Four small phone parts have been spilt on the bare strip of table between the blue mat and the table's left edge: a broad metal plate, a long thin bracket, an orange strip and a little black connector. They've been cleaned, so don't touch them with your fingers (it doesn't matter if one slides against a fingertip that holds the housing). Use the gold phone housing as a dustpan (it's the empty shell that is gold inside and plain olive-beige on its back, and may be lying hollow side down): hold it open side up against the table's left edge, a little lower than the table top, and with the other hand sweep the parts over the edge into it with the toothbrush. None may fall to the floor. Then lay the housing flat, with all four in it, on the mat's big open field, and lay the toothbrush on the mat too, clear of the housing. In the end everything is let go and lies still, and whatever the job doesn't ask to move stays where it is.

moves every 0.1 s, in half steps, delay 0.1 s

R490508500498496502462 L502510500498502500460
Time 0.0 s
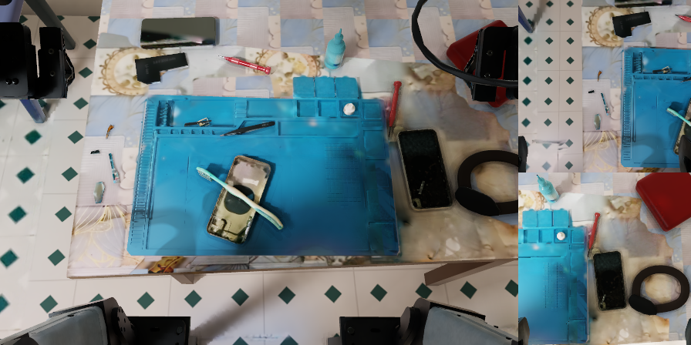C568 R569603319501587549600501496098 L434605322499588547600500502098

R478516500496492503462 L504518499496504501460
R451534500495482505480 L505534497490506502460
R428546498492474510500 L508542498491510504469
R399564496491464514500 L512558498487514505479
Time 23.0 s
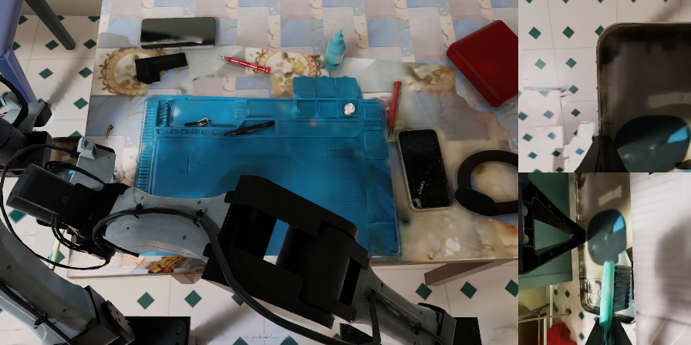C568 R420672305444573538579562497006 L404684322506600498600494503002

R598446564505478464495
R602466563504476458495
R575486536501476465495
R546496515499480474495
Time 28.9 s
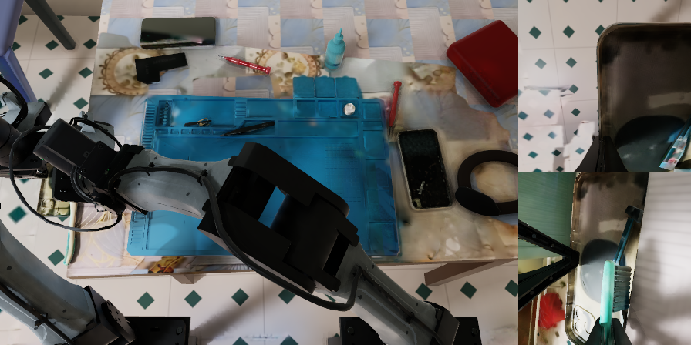C568 R419676314437574521577562512006 L404684322505600498600495503002

R549386553513500493495 L487502509
R563412581511502484495 L475502515
R560468574506502478495 L475500538
R556516546501500473495 L477504560
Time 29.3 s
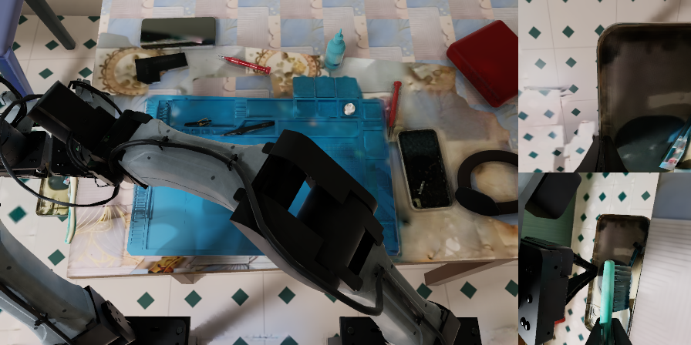C568 R423663320438575524578560515006 L404684322506600498600494502002

R540558508495498475495 L485506558
R522580489491496477495 L495508544
R514578487492498481495 L501506526
R509560492495498487495 L494506520499494504499
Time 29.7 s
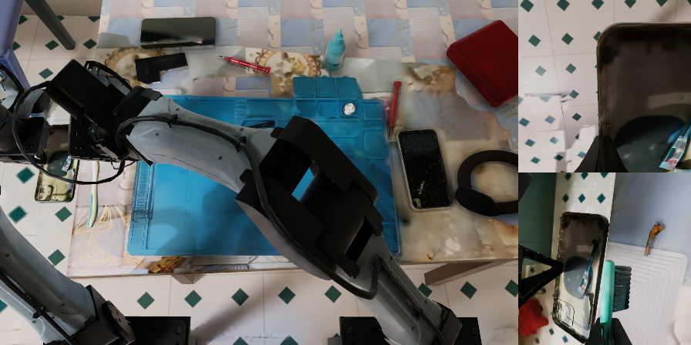C568 R431668327448582523585551513006 L403683328508600498600492500002

R501528496499500494495 L487506517499494504499
R496506499 L487508517499494504499
R494498501 L487508517499494504499
R496500501 L487508517501494506499
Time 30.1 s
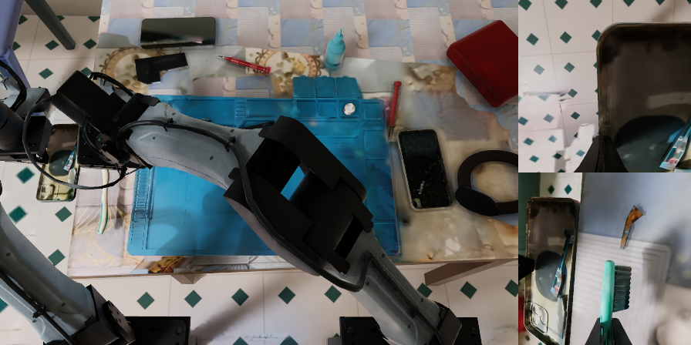C568 R432674326451585521587547512006 L403683328508600497600492500002

R496500499 L489506515501496506499
L490504510501498506499
R496502499 L489502508
L489502506
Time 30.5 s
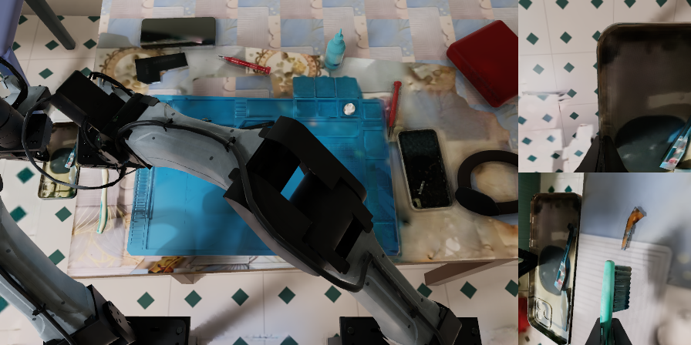C568 R432673326451585522587547512006 L403684330508600497600492502002

L498500502
L506500501
L512500500
L516500499
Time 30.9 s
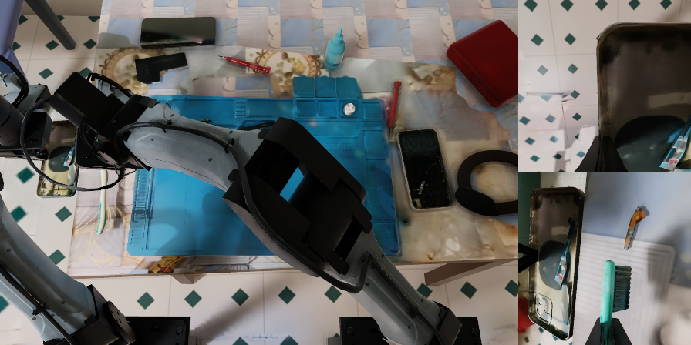C568 R432673326451584522587547513006 L402684331506600498600494502002

L513500495
L511500492
L508500488
L506500489
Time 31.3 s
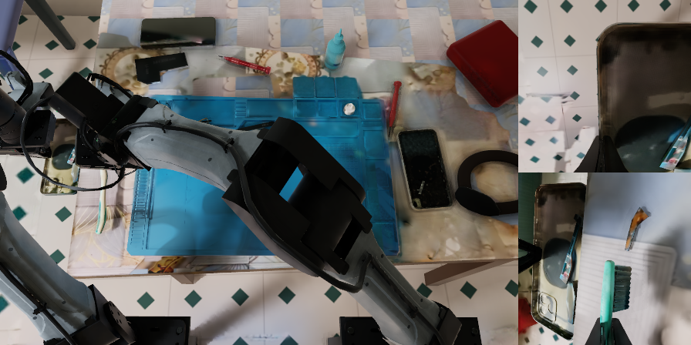C568 R431673326451584522587548513006 L403684332505600498600495502002

L508500488
L508500488
L506498489
L505496493
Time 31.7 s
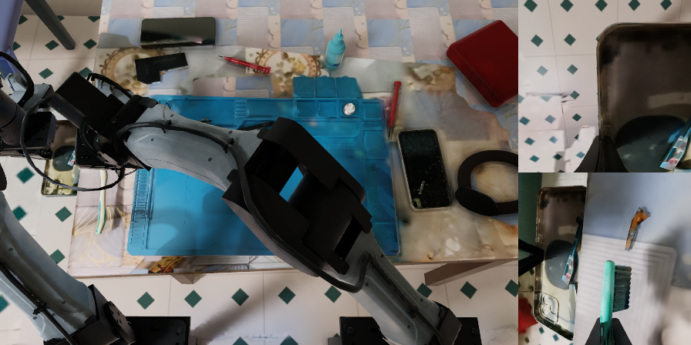C568 R431673326451584522587548513006 L404685331505600498600495502002

L505492495
L505492497
L506492499
L504494499
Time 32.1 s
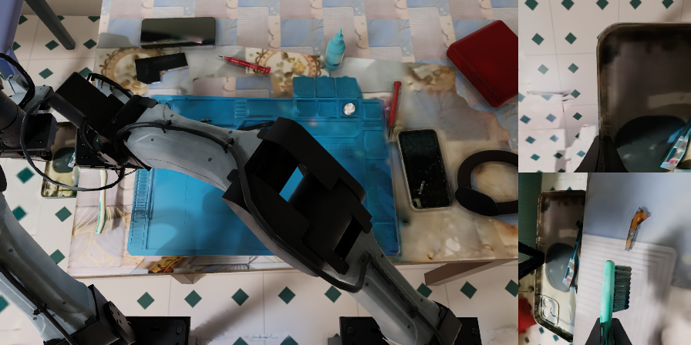C568 R431673326451584522587548513006 L404685330504600497600496503002

L504496499
L504498499
L504498499
L504498499
L504498499
L504498499
L504498499
L504498499
L504498499
L504500501
L504500501
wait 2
R500482500502500502495 L489498506
R498464502503500505495 L476496511
R500446512505498507495 L474498534
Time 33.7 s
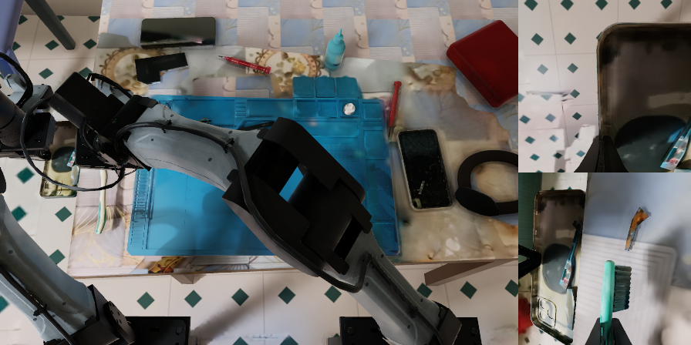C568 R431673326451584522587548513006 L404684330505600497600495503002

R502430520507498507495 L475508556
R510426541509498504495 L482522553
R518420560510498500495 L489528537495498507499
R524440567509498496495 L493528518494498509499
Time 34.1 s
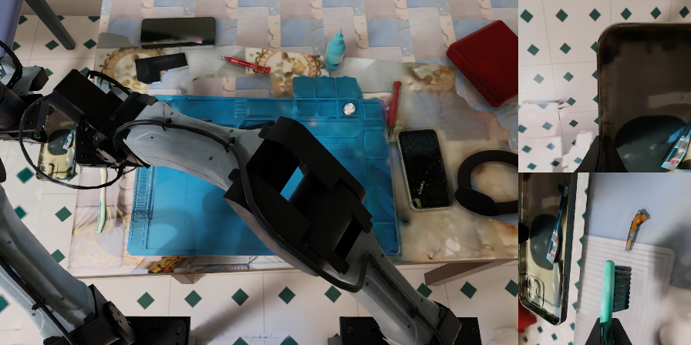C568 R432671327451584523587547514006 L403681337510599500599490501002

R530474559504498491495 L484524511496496511499
R528524527497496486495 L474524511496494513499
R523558504492496481495 L469524510498494513499
R517558494491496484495 L470524512499494515499
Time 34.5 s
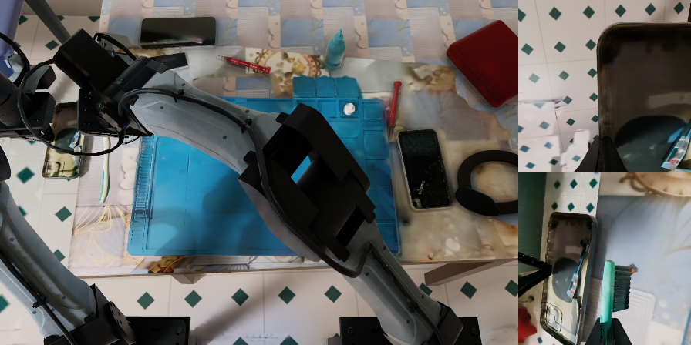C568 R434667337452584526588546514006 L405681338512599498599488500002

R511540496494496489495 L469526510499494515499
R504508501 L471522510499496515499
R499488504 L475514509500498512499
R497482505 L479512506500498510499
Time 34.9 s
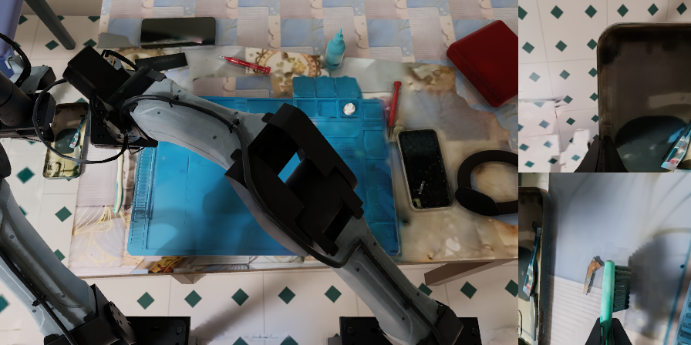C568 R437676335458588522591540512006 L404682338511599497599489501002

R497482505 L482512504500498508499
R497484505 L490512502500498508499
R501488504 L496512503500500508499
R502494500 L500512502500500508499
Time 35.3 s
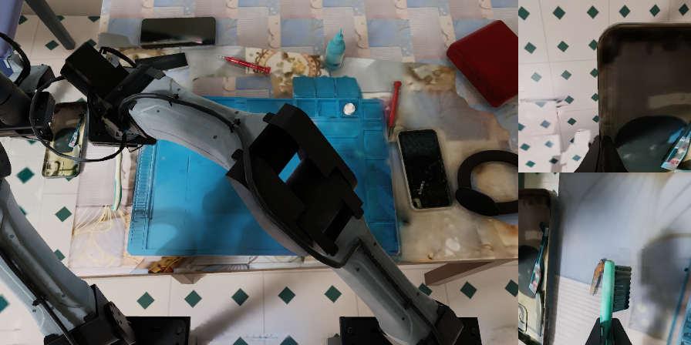C568 R436674336457588522590540514006 L404682339510599498599490502002

L504512501500498508499
R500496500 L504512501499498506499
R500496500 L504512501499498506499
R500496500 L504512501
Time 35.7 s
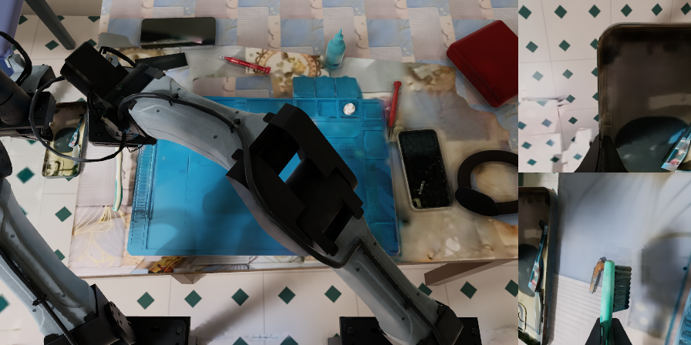C568 R436674336458588522591540514006 L404682339509600497600491502002

R498496500 L504512501
R498496502 L504512501
R500496502 L504512501
R500496502 L502512502
R498496500 L504512501
R498496500 L502512502
R498496500 L504512501
R500496500 L504512501
R498496500 L502512502
R498496500 L502512502
L504512501
L504512501
R500496502 L504512501
L504512501
L504512501
L504512501
L504512501
L504512501
L504512501
L504512501
L504512501
L504512501
L502506500
L502500498
L500496498
L500494498
L498492498
L498492498
L489492498
L482494500
L476494501
L478496500
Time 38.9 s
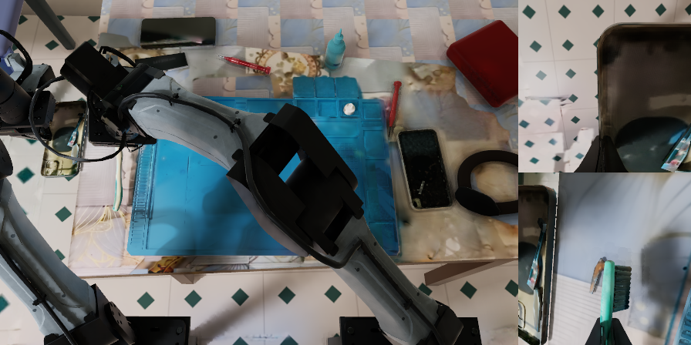C568 R436674336458588522591540514006 L403683339506600497600494502002

L487500496
L495500495
L503502495501504494499
L509504496501504494499
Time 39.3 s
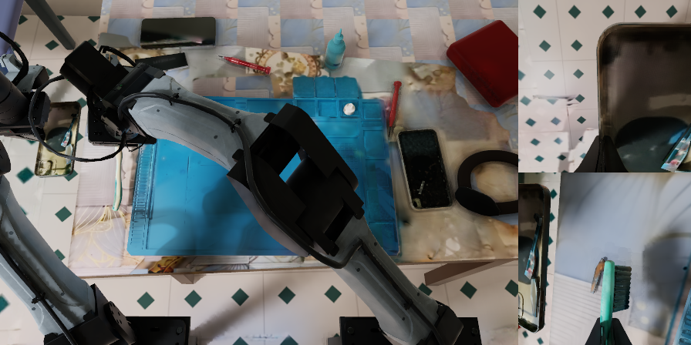C568 R436674336458588522591540514006 L399684340503600497600497504002

L509500496501504494499
L511496494501504494499
L513496491500504492499
L512496489498504492499
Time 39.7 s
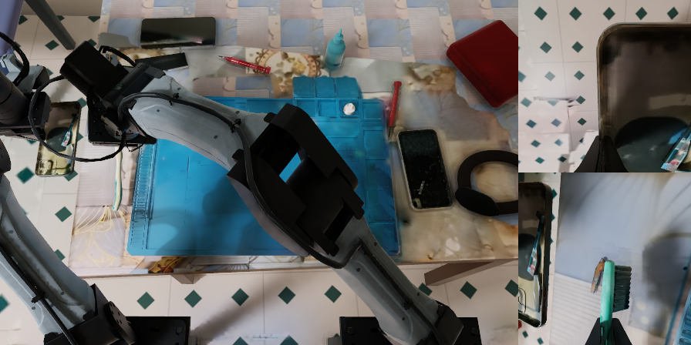C568 R436674336458588522591540514006 L399685341503600497600497504002

L514496489498504492499
L514496487498504492499
L512496489498504492499
L512496489499502494499
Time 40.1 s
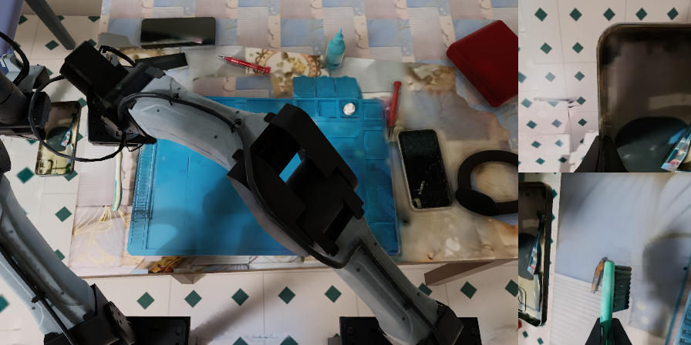C568 R436674336458588522590540514006 L399685341503600498600497503002

L509494492
L507494493
L502492498
L500492500
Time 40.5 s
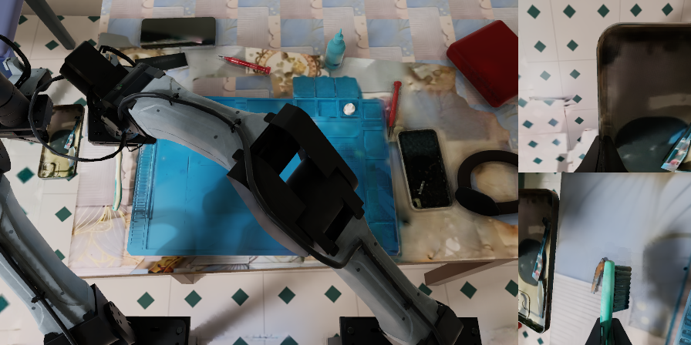C568 R436674336458588522590540514006 L400686339506600496600494502002

L498490502
L498490502
L498490502
L499492504
L498492502
L498496502
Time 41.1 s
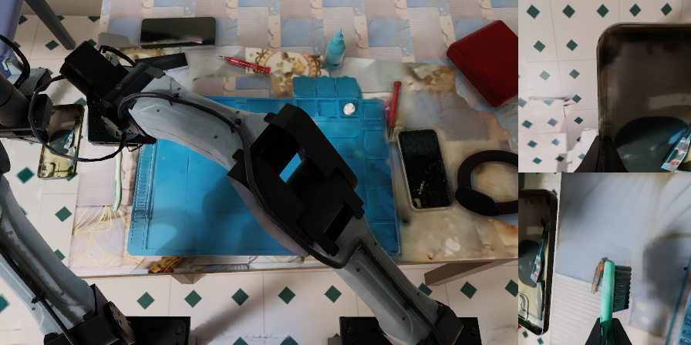C568 R436674336458588522590540514006 L400685339506600497600494502002

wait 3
L504502501
L508502500
L513502502
L515502503500500502499
L515500505
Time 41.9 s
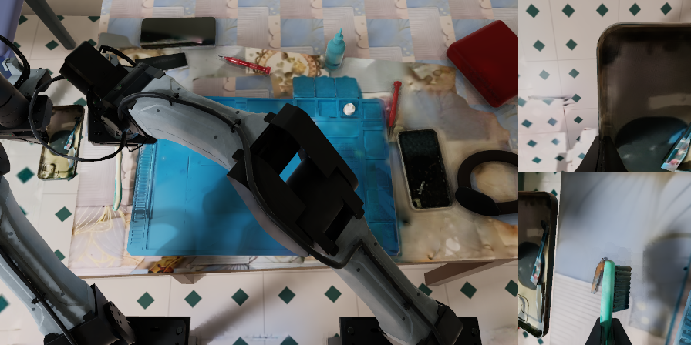C568 R436674336458588522590540514006 L401685339506600496600494502002

L518500507501500504499
L518500511
L516502511501500506499
L510502508501498506499
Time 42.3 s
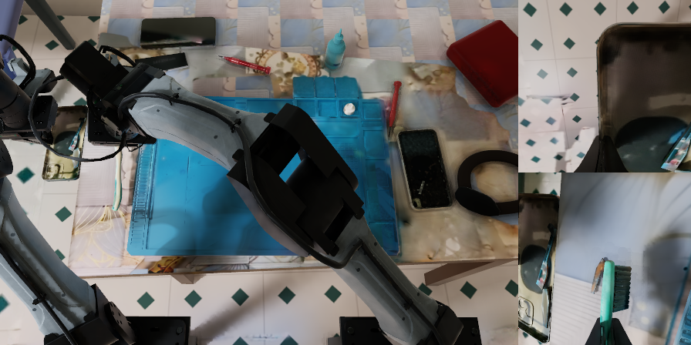C568 R436674336458588522590540514006 L403685338506600496600494502002

L505502507
L505500507
L505500507
L505500507
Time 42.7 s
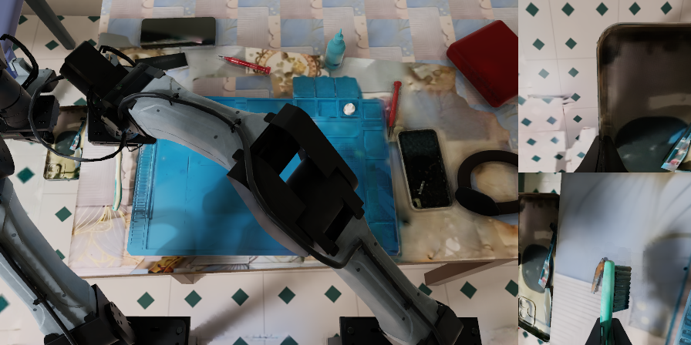C568 R436674336458588522590540514006 L403685339505600496600495503002

L505500507
L505500507
L505500505
L505502503
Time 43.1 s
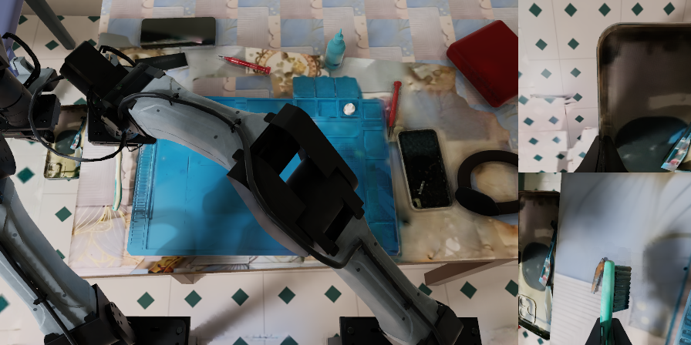C568 R436674336458588522590540514006 L403685339503600496600497503002

L504502501
L504502501
L504500501
L504500501
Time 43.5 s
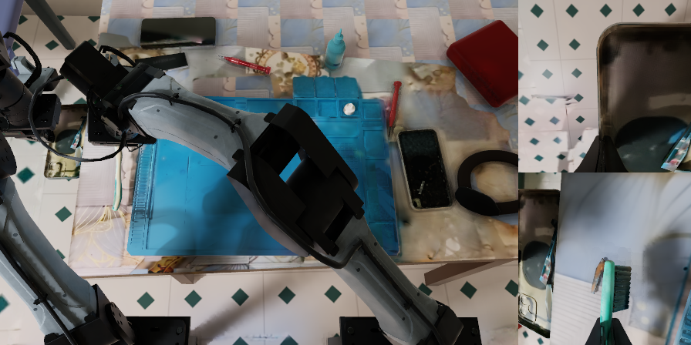C568 R436674336457588522590540514006 L403685339502600496600498503002

L504500501
L504500501
L504500499
L504500501
L504500499
L504500499
L504500501
L504500501
L504500499
L504500501
L504500499
R500508500
R502514498500500498495 L504500499
R502512498
R502516498497500496495
R502520500
R502520500
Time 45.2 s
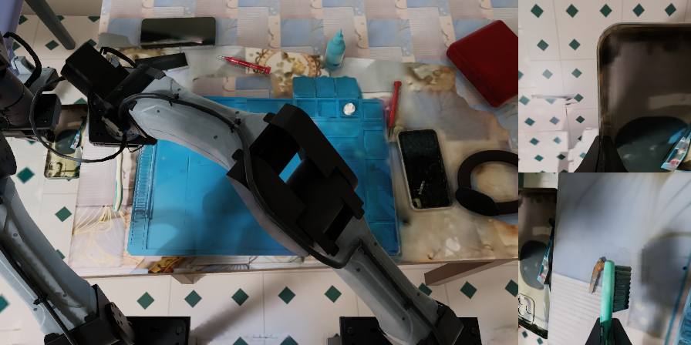C568 R436674336458588522591540514006 L403685339502600496600498503002

R502524498
R504528497497500495495
R504532497497500495495
R505538497495500493495
R505542497495500493495
R507546495495500493495
R507550495494500491495
R507554495492500491495
R509558494492500489495
R509562494492500489495
R509560492492500489495
R509556492494500491495
R509554494494500491495
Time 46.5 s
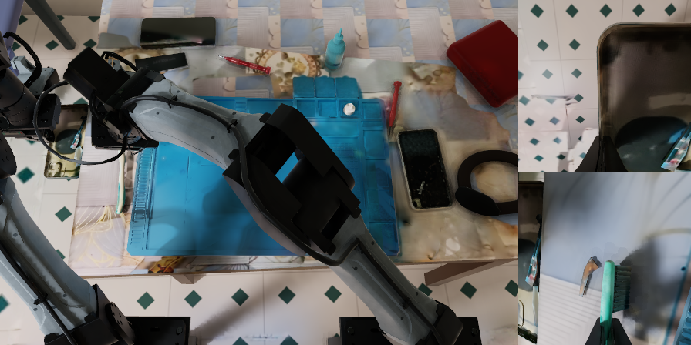C568 R437677335459589521591539514006 L403685339502600496600498503002

R509558492492500489495
R511562492492500489495
R511566492492500489495
R500500500500500500495
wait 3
R502518498498500498495 L500500500
R503532493495500497495 L498500500
R504546491495500493495
R508562488492502491495
R500566488491502496495
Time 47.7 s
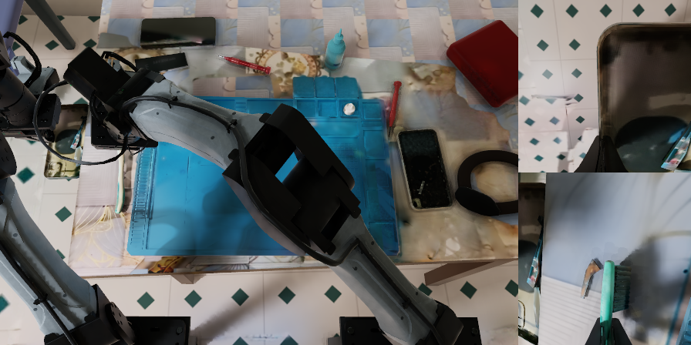C568 R436677336458588521591539514006 L403685339502600496600498503002

R489570486490502500495
R478570484489502504495
R469568480487502507495
R462566475487500509495
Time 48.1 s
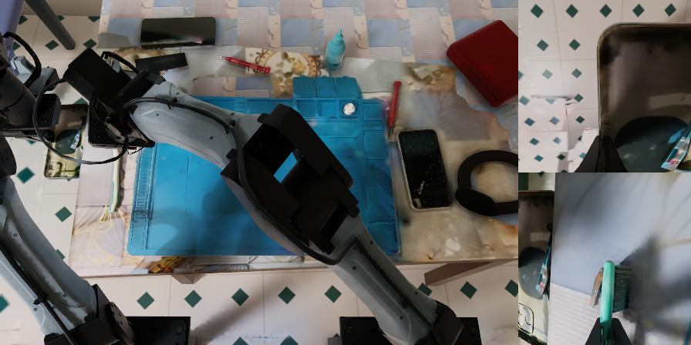C568 R434677337454586522589544512006 L403685339502600496600498503002

R458566472488500511495
R453566471488498513495
R451566471488498513495
R454566473488498513495
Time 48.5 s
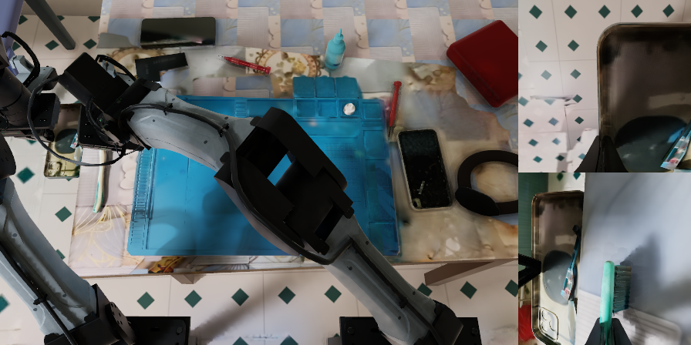C568 R428677336446581522584553510006 L403685340503600497600497503002

R454566473488498513495
R456562474488498511495
R456560474489498508495
R467544476493498505495
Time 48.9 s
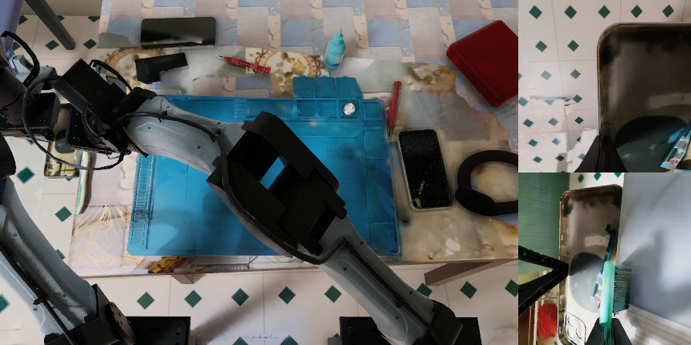C568 R421677335438575521578562509006 L403684340503600497600497503002

R477526478495498503495
R495494485498498500495
R507462495504498499495
R518430500508496500495
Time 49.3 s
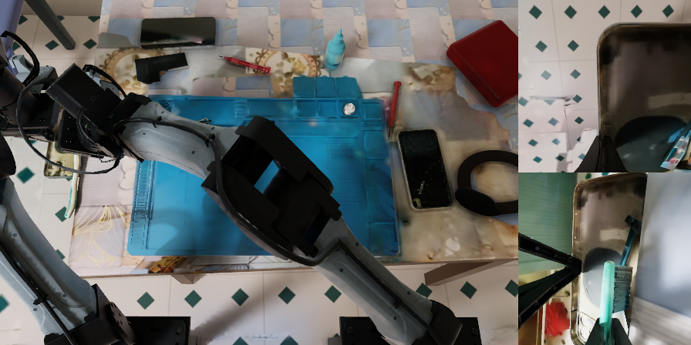C568 R418677334436574521576564508006 L403684340503600497600497503002

R525396505513496502495
R565402499513488502495
R606428491510480498495
R648470485505474493495
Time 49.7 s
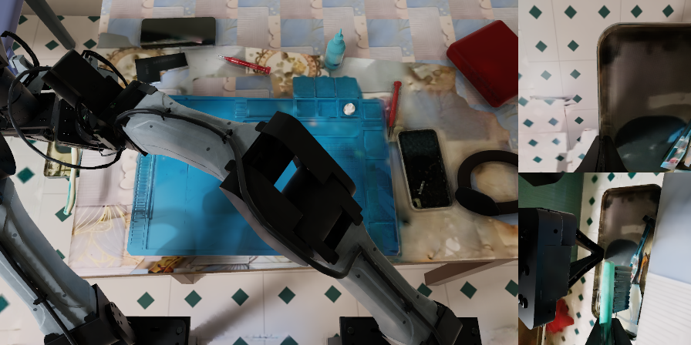C568 R424665332435573521576564513006 L403684340503600497600497503002

R654488483505468495495
R648494476505464497495
R640490468506458499495
R636484465506456501495
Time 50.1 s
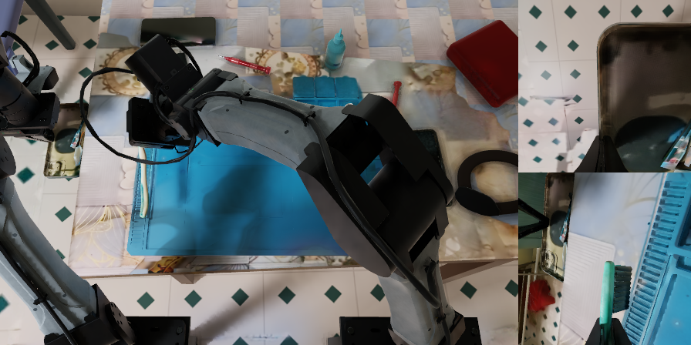C568 R452664330438577513578559519006 L403684340503600497600497503002

R641484461504454499495
R649492458501454496495
R651498451499454494495
R648510446496454493495
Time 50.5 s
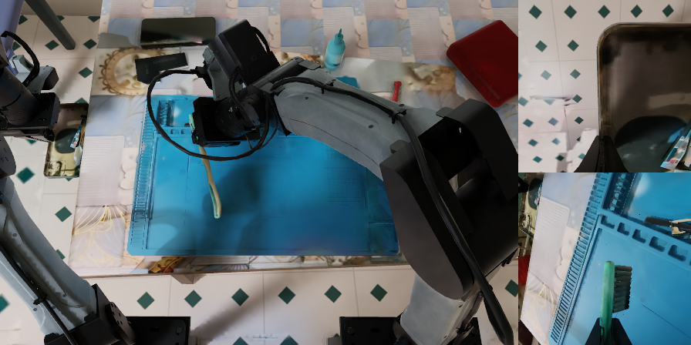C568 R474661328437578507575558531006 L403684340503600497600497503002

R641518441495454493495
R601538445495462495495
R564556451494468499495
R526562458494476501495
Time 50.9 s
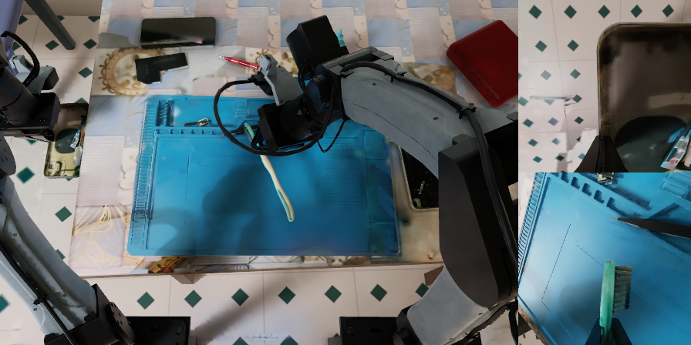C568 R499664324441581498573554543006 L403685340503600497600497503002

R504560471495482503495
R496558482495488503495
R494556489493492504495
R494540491493494505495
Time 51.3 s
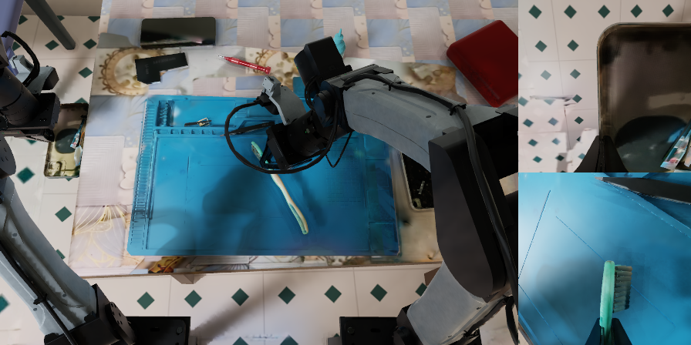C568 R501670321442581494570553548006 L403685340503600497600497503002

R494526491495494505495
R496516489493496505495
R495514487493496504495
R497516486490496502495
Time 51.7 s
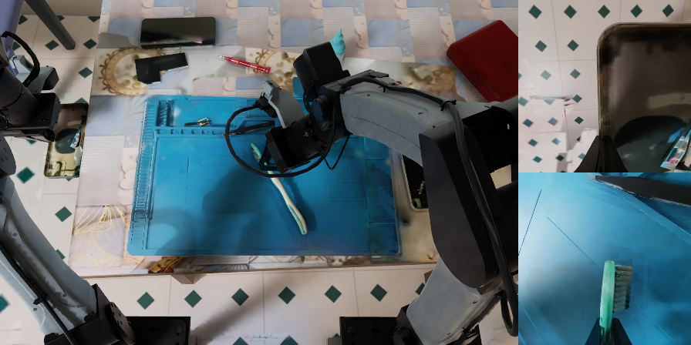C568 R501673321442581495569553549006 L403685340503600497600497503002

R497516484490496502495
R499514486490496502495
R498508490494498501495
R499504494
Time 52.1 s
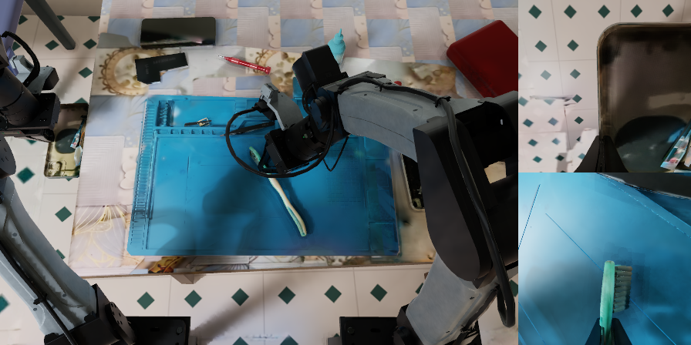C568 R501675320441580492568555549006 L403685340504600497600497503002

R501502496
R501502496
R501502496
R501502496
R502502498
hold
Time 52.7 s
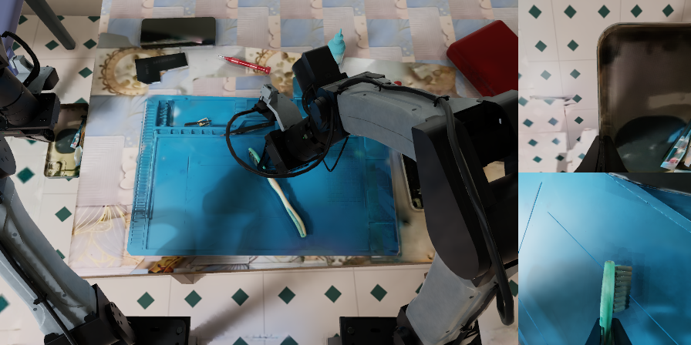C568 R500675320440580491567556549006 L403685340504600497600497503002

hold
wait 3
R500500500500500500515 L490494500
R500500500500500500515 L482486500
R500500500500500500512 L482464500
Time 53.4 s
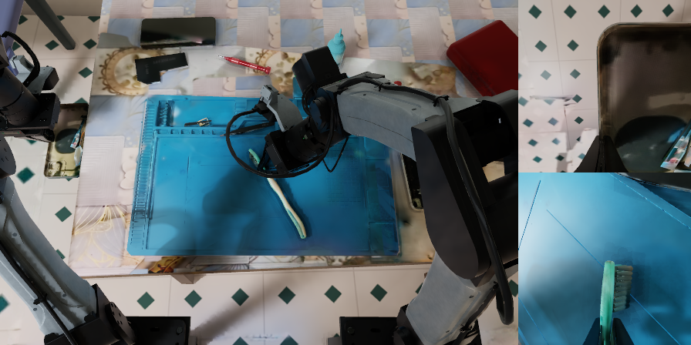C568 R501675320441580491567556548013 L403685340504600497600497503002

L484440501
R515484501 L488418502
R527466505 L488406500
R546440507504504497500 L516406487505502505499
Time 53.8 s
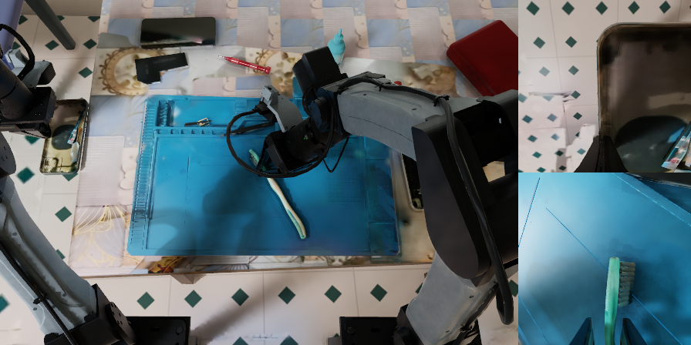C568 R501675319441580490568556548019 L403681340505600495600495503002

R556414513511506496500 L540406476505502507499
R572388514528516486500 L572422461507502507499
R590378512538524474500 L595446456505502507499
R606382507542534463500 L605468452505500505499
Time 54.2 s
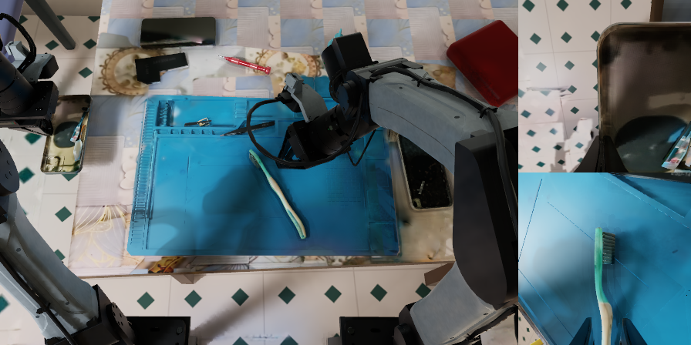C568 R511665320443582497572552545019 L412671335506600494600494501002

R616398499538540458500 L600478460507496507499
R609426494529540460500 L593478467512494508499
R599442496523538463500 L592476471516492509499
R575464499514530471500 L595476473516492509499
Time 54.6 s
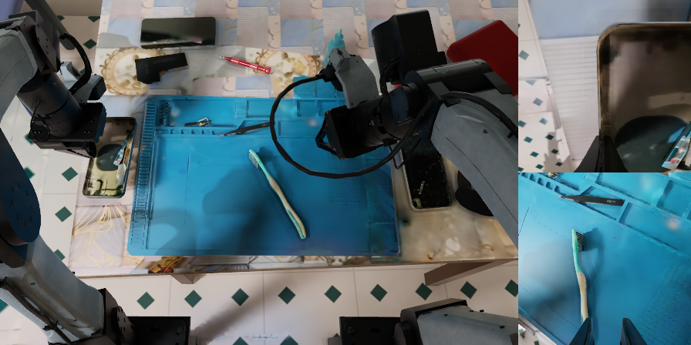C568 R525647321458588523586530541019 L432670324506599490600494497002

R555472501512522477500 L595478473516490507499
R536480505509514486500 L595480475513490505499
R524480507510510490500 L595484473513488505499
R516480511511508494500 L576500481514488507499
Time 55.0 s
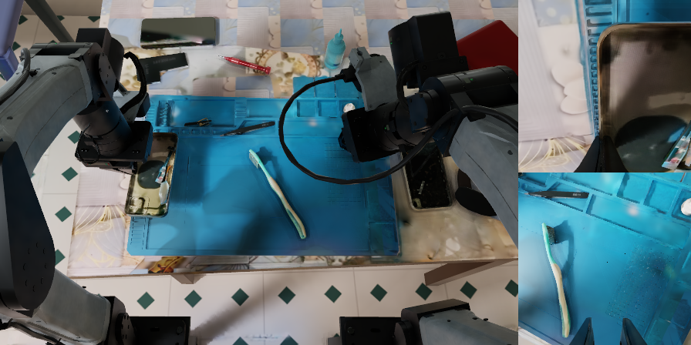C568 R532645319468591528591521535019 L450669316504599490600496495002

R513480512511508496500 L557516489514488509499
R510480510509506496500 L524530505514486509499
R510478510510506498500 L504536518516488511499
R508480511510504498500 L491530528516490511499
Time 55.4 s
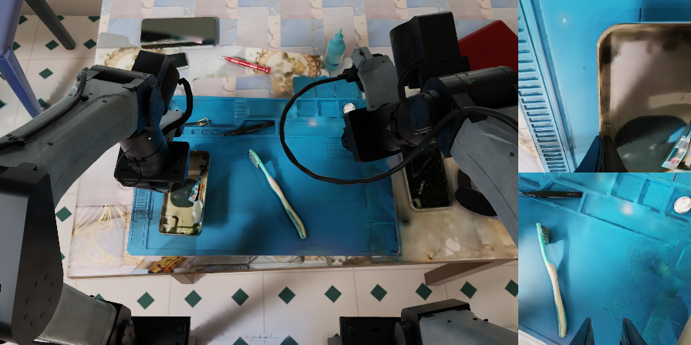C568 R533645319470591529592519533019 L461673310502599490600497495002

R506484509508504498500 L487526529515492511499
R502490510 L487512529514496509499
R500494508 L489502525514496507499
R498494509 L488498521512498508499
